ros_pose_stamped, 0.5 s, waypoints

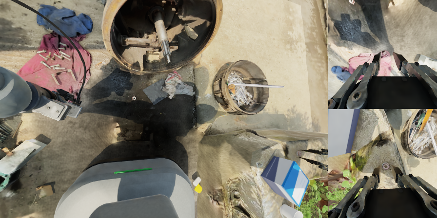R 107 -725 391, 0 0 -100, 94 -34 0, 31. L 328 250 188, 1 1 -100, -91 42 0, 35. Camera 284 1 759, 5 -24 -97, 0 -97 24
right_pose: {position: {x: 0.1074, y: -0.7249, z: 0.3913}, orientation: {x: 0.820, y: 0.573, z: -0.002, w: 0.001}}
right_gripper: {position: 0.0314}
left_pose: {position: {x: 0.3280, y: 0.2502, z: 0.1876}, orientation: {x: -0.537, y: 0.844, z: 0.001, w: 0.004}}
left_gripper: {position: 0.0354}

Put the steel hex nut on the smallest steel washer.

right_pose: {position: {x: 0.1384, y: -0.6975, z: 0.4488}, orientation: {x: 0.773, y: 0.635, z: 0.002, w: 0.000}}
right_gripper: {position: 0.0356}
left_pose: {position: {x: 0.3278, y: 0.2501, z: 0.1874}, orientation: {x: -0.536, y: 0.844, z: 0.001, w: 0.004}}
left_gripper: {position: 0.0361}
